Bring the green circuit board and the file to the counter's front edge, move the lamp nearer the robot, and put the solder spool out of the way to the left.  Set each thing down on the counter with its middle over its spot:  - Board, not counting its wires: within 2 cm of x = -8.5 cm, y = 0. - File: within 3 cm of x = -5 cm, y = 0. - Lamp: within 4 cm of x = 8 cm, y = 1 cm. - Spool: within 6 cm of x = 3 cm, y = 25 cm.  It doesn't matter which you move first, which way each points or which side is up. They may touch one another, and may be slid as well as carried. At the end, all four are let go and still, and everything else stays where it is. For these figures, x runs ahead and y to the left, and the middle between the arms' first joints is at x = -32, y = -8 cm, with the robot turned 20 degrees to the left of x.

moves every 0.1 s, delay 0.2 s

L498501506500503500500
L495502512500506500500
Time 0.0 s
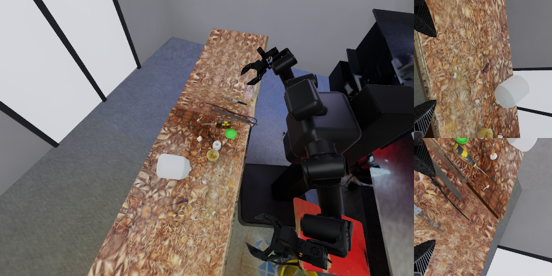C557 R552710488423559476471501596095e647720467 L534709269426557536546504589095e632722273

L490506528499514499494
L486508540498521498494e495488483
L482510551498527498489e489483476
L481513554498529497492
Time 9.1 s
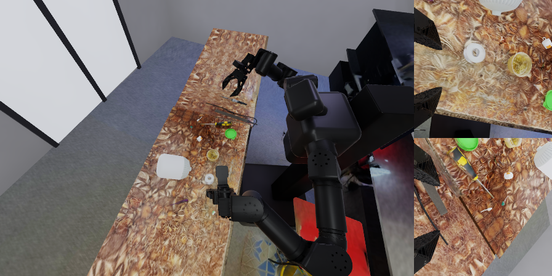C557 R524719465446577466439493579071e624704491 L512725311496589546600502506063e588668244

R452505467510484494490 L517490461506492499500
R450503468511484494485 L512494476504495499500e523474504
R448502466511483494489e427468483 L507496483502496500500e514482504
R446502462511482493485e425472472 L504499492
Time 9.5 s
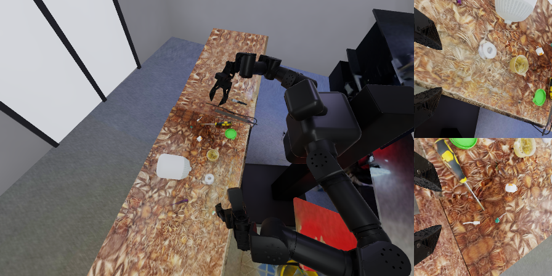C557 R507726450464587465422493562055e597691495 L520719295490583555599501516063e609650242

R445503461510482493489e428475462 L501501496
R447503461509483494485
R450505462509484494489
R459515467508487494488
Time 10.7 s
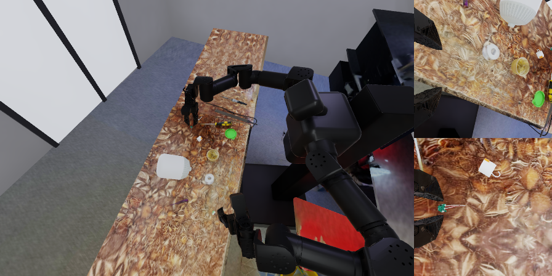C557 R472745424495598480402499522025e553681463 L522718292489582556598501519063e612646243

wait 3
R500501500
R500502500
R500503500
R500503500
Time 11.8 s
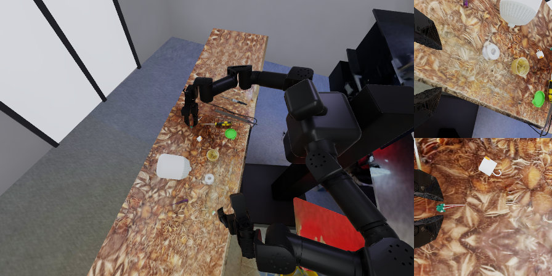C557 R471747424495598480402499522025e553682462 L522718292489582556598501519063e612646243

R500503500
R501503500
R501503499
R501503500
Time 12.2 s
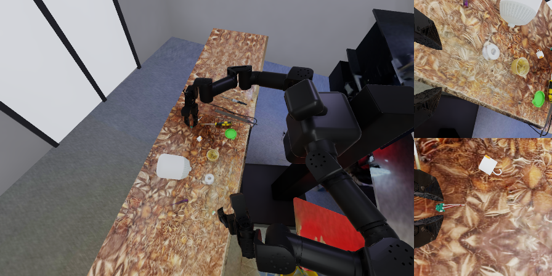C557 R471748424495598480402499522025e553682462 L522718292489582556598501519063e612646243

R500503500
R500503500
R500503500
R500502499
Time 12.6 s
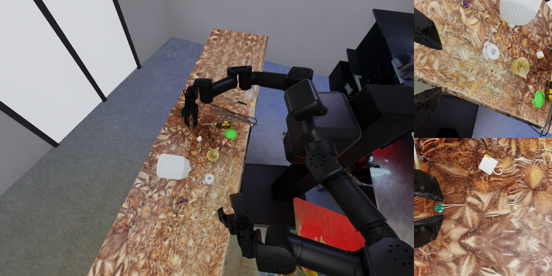C557 R471749424495598480402499522025e553682462 L522718292489582556598501519063e612646243

R501503499
R501504500
R500500500
hold
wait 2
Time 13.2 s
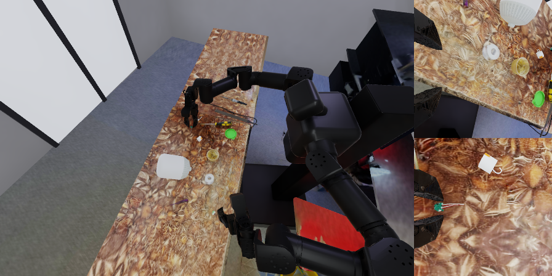C557 R471749424495598480402499522025e553683462 L522718292489582556598501519063e612646243

hold
R500501500500500500475
R500501500500500500475
R500501500500500500484
R500501500500500500487
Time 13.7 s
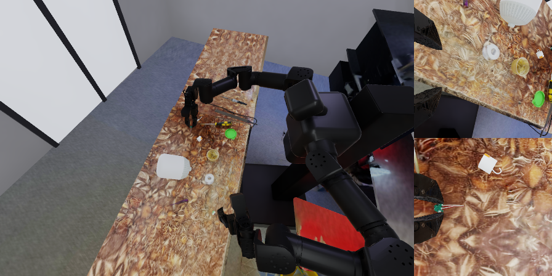C557 R471749424495598480402499522015e553683462 L522718292489582556598501519063e612646243

R500501500500500500487
R501501501500500500487
R501501501
R500501500
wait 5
R500495500
R501490500
R505475498
R508464496500499500490
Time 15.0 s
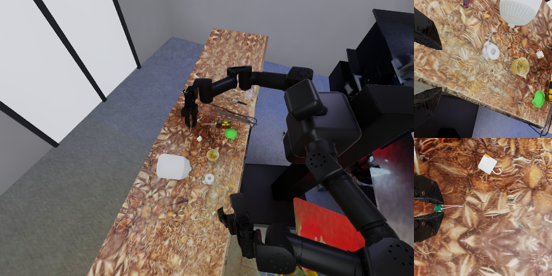C557 R471748423495598480402500521014e553682462 L522718292489582556598501519063e612646243

R525473485499493501490
R542488476498488501490
R553498473498486500490
R553500474498487500490
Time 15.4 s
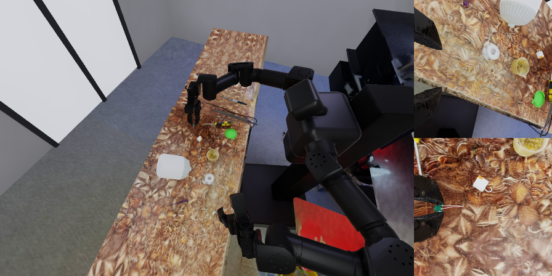C557 R479738418496598479401500515014e555679467 L522718292489582556598501519063e612646243

R553500473498487499490
R553500472498487499490
R553499472497488500490
R553499472497488500490e508502509
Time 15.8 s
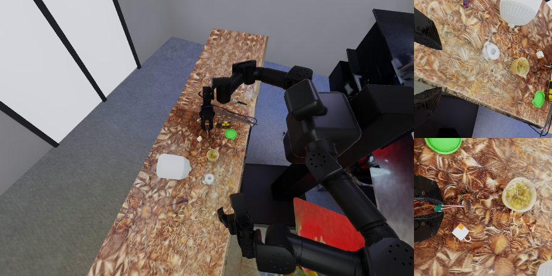C557 R501738407501597476400500496014e560682474 L522718292489582556598501519063e612646243

R553500472498487499490e505501506
R552500473498487500490
R553499472498487500490
R554500472498487499490
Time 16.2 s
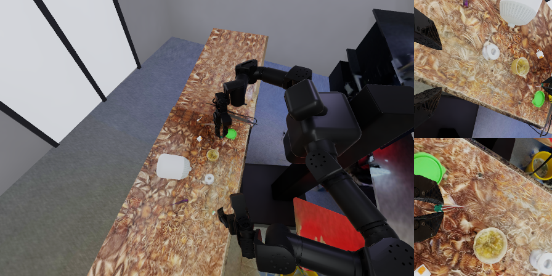C557 R525737393507596472403500476014e563684476 L522718292489582556598501519063e612646243

R552500471498486499490
R551501471498487500490
R537512479498491500490
R523524487498494500490
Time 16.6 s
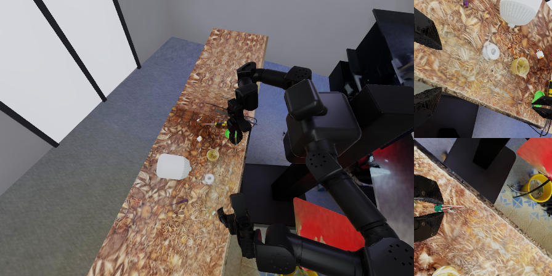C557 R546738382513595472409500459014e563688474 L522718292489582556598501519063e612646243

R511525495
R507520500
R501514501
R501511501
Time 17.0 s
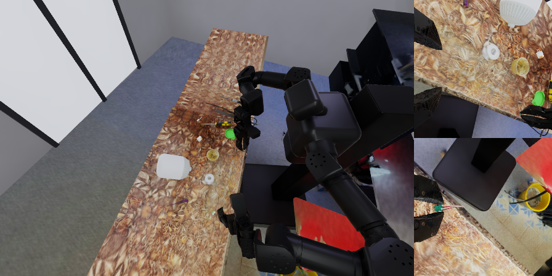C557 R552745379514595471411499454014e563692472 L522718292489582556598501519063e612646243

R500505501
R500502501
hold
hold
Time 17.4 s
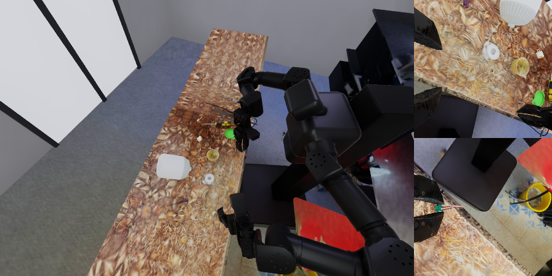C557 R552748379515595471411499454014e564693472 L522718292489582556598501519063e612646243

hold
hold
R500501501501500500514
R500501501501500500510
R500501501500501500507
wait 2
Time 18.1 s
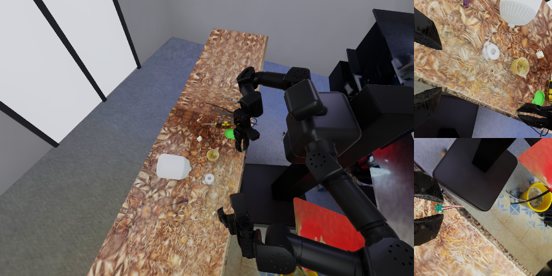C557 R552749379514595471411499454022e564693472 L522718292489582556598501519063e612646243

hold
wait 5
R500493501
R500487501
R498470504500499500500
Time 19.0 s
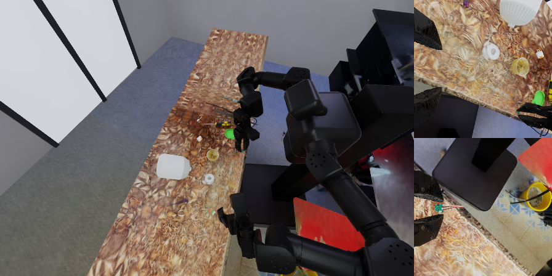C557 R552748379514595471411500454022e564693472 L522718292489582556598501519063e612646243

R497458508
R488469530497493500500
R484485551496486498500
R481499567497489496500
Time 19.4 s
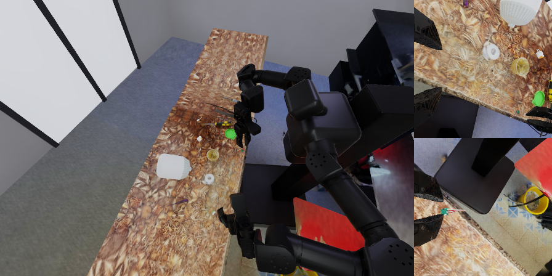C557 R552737382518594471414501450022e565688475 L522718292489582556598501519063e612646243

R481502567497489496500
R483503567497489496506
R483502566497489496506
R483502566497489495506
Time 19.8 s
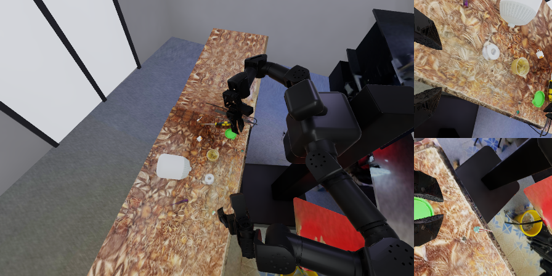C557 R547735406529591471427501431023e580683491 L522718292489582556598501519063e612646243

R483502564497488496500e503492504
R483502563497488496500e494488500
R482501564498488496500
R482509557498489497500
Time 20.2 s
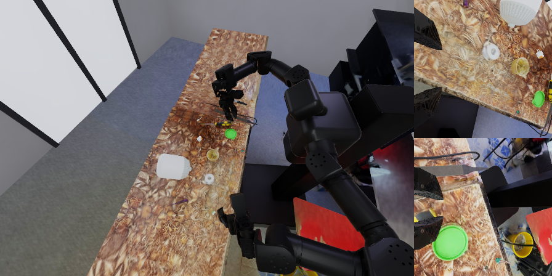C557 R541736432541587473443501418029e584679494 L522718292489582556598501519063e612646243

R482514554499489498500
R488523532501494499500
R492529513503499501500
R498523500
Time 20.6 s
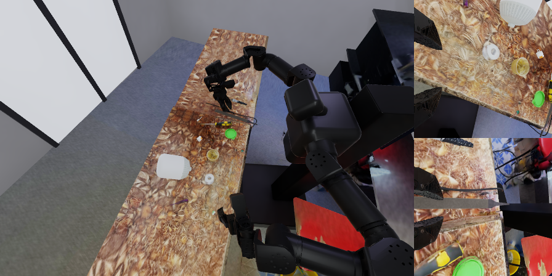C557 R536742453550583476458499409029e575671491 L522718292489582556598501519063e612646243

R501516500e492499494
R500507499e494495496
hold
R498499500
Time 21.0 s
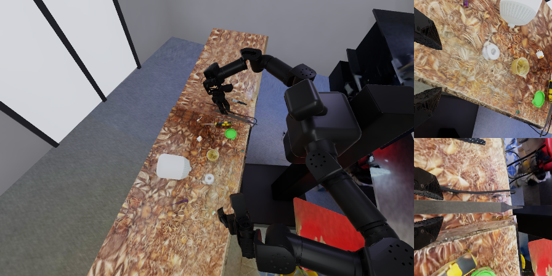C557 R535751455549584477458500409029e571672488 L522718292489582556598501519063e612646243

R499500499
R500499499
hold
hold
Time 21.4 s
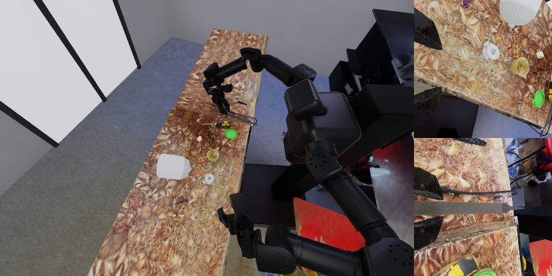C557 R535751455549584477458500409029e571672487 L522718292489582556598501519063e612646243

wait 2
R500501500
R500502500
R500503500
R500503500e494493496
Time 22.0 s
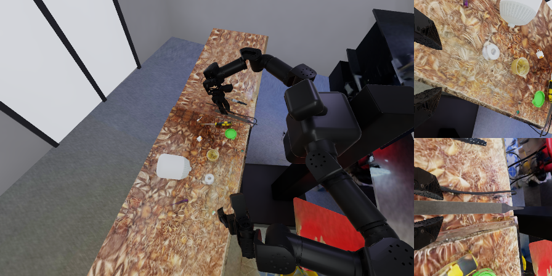C557 R535751455549584477458500409029e571671487 L522718292489582556598501519063e612646243

R500503500e493491495
R499501503
hold
R499502500
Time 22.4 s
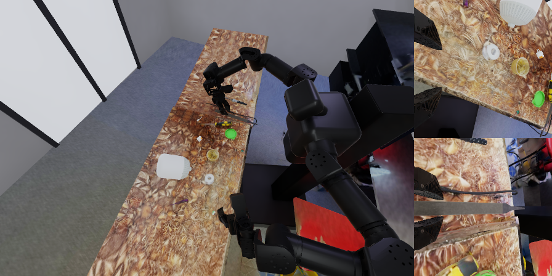C557 R535752455549584477458500409029e569670486 L522718292489582556598501519063e612646243

R499502500e494495495
R500503499e493493495
R499501501
R499501500
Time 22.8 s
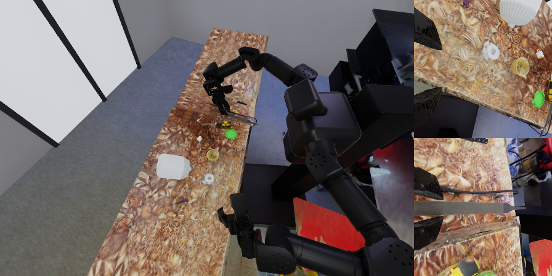C557 R536753455549584477458500409029e568669486 L522718292489582556598501519063e612646243

R500502500
R500503500
R500503500
R500503499e494497495
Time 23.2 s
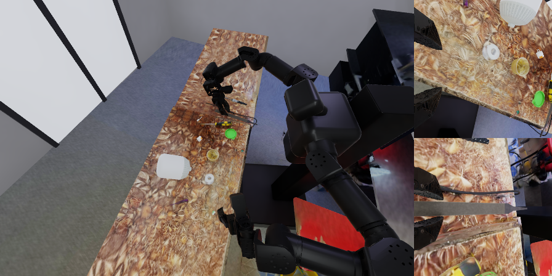C557 R535754456549584477458500409029e567668485 L522718292489582556598501519063e612646243

R500502499e494495495
R500500500
hold
hold
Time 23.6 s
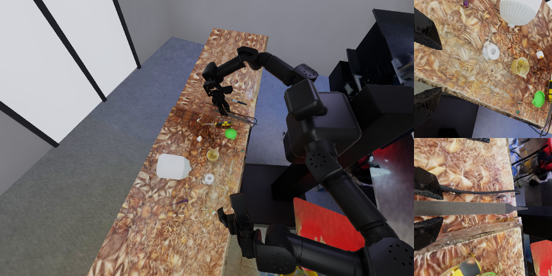C557 R535754455549584477458499409030e566667484 L522718292489582556598501519063e612646243

hold
hold
R500500500500500500470
R500500500500500500470
R500501500500500500476
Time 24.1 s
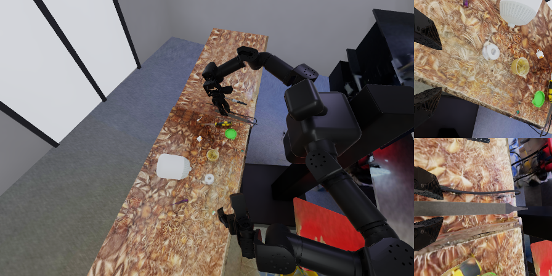C557 R535754455549584477458500409028e566667484 L522718292489582556598501519063e612646243

R500501500500500500476
R501501500500500500476
hold
hold
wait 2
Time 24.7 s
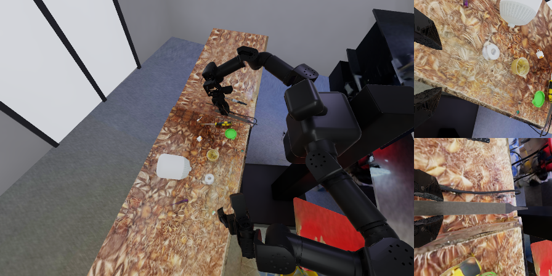C557 R535754455549584477458500409025e566666484 L522718292489582556598501519063e612646243

R500495500
R500489500
R499473500
R499460500
R500459490499507501490
R502463480499514501490
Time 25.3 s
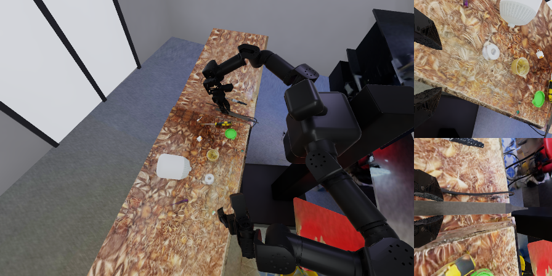C557 R536747455550584477458501409025e569663486 L522718292489582556598501519063e612646243

R506476469499521502490
R507488462499526502490
R511494460499527501490
R510495459499528501490
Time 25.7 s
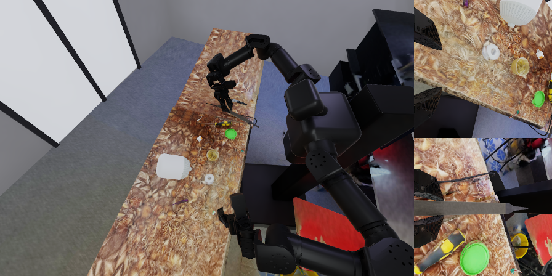C557 R537737445542584466436501423025e579654493 L522718292489582556598501519063e612646243

R511494458499527501490
R511494457499527501490
R511494456498527501490e529512510
R512495457498527501490e521511507
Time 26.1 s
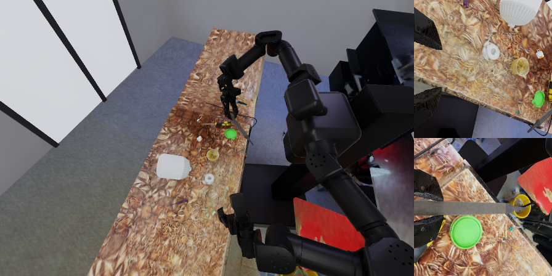C557 R541737428524584452410501457025e594653500 L522718292489582556598501519063e612646243

R513496457499527501490
R513496457500526500490
R511495458500526501490
R511497459501526501490
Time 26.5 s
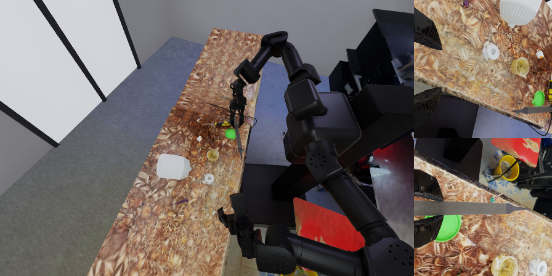C557 R545736408498584445400501505025e599654501 L522718292489582556598501519063e612646243

R510504465501522501490
R509512470501519501490
R508521481500509499490e476513492
R506528492e487521497
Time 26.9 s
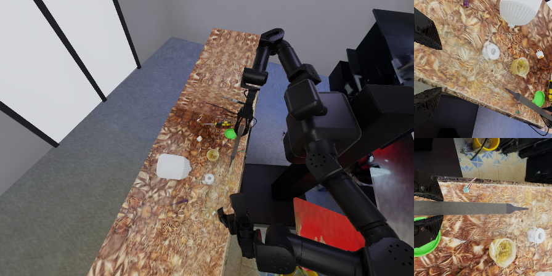C557 R547737396479584450407498537025e591651498 L522718292489582556598501519063e612646243

R502522497
R503514498
R500509498
R499508499
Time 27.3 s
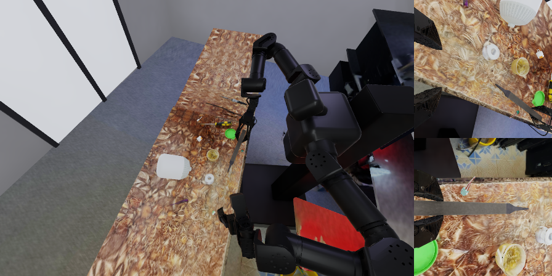C557 R549746393478584451409499541025e584655496 L522718292489582556598501519063e612646243

R499504499
hold
R499499498
R499499498
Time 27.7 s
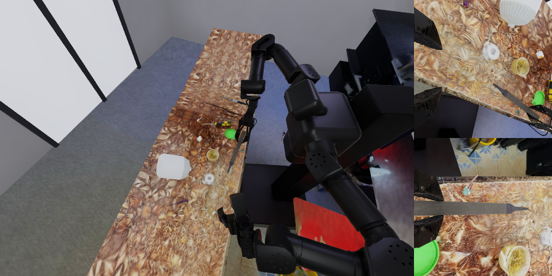C557 R549749393478584451409500541025e584657496 L522718292489582556598501519063e612646243

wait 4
R499499500500500501514
R499499500500500501509
R500499499499500500506
hold
hold
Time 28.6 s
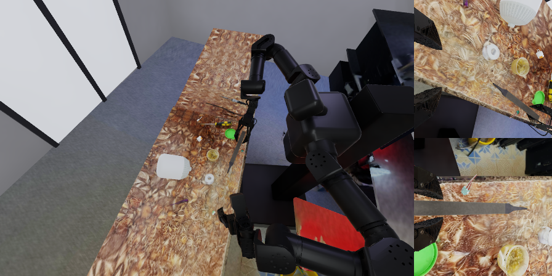C557 R548748392477584451409499541032e584657496 L522718292489582556598501519063e612646243

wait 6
R501495501
R501489501
R497473498
R494461497
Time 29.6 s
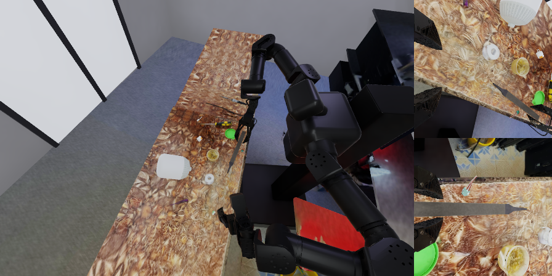C557 R549747393478584450409500541032e584656496 L522718292489582556598501519063e612646243

R474466486494508503500
R458477476488518504500
R454491472485522501500e486520495
R454498469484522500500e479528491
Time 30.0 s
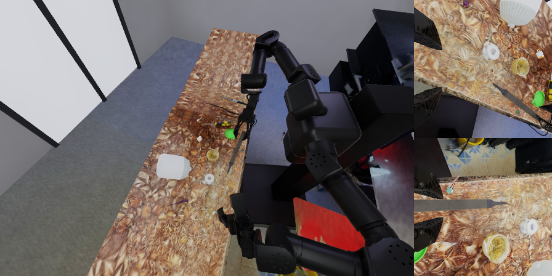C557 R540734387469578446415503553032e583654495 L522718292489582556598501519063e612646243

R455502468483523499500
R457503467484522499500
R456503467484522499500
R456502465484522499500
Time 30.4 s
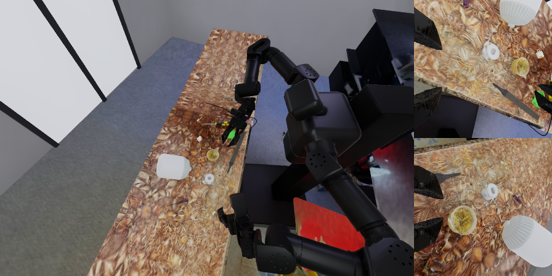C557 R521731376451565443434515574032e576662491 L522718292489582556598501519063e612646243

R457503465484522500505e471549465
R457502463483522500505e475555459
R461507465484520498500
R463508466486517499500
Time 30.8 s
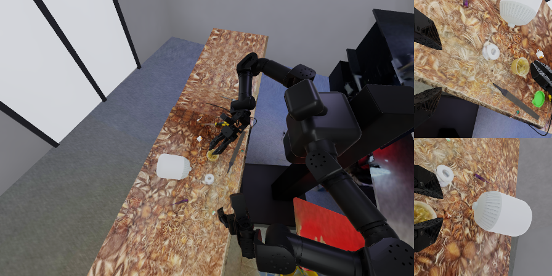C557 R499729364430551449462533586034e564677479 L522718292489582556598501519063e612646243

R469510473492509500500
R477514479
R482509489e497510485
R489505492e499508491
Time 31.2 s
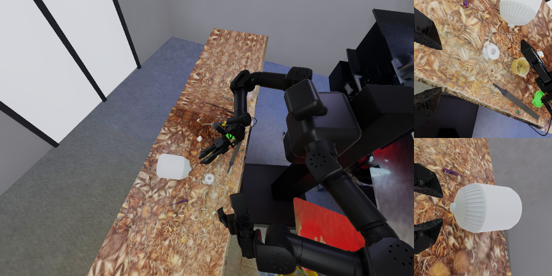C557 R483733352421544456479547586037e557691463 L522718292489582556598501519063e612646243

R495503496
R499501498
hold
hold
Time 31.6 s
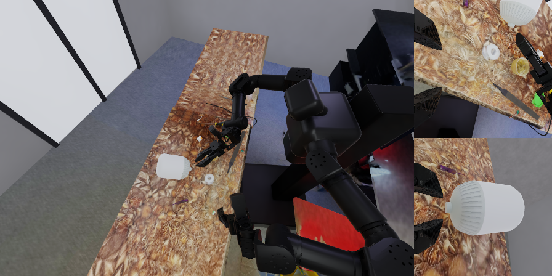C557 R481735350421544456479547586037e556693460 L522718292489582556598501519063e612646243

R496501496
R493504494
R489506492
R488508491500501500500
R488507492
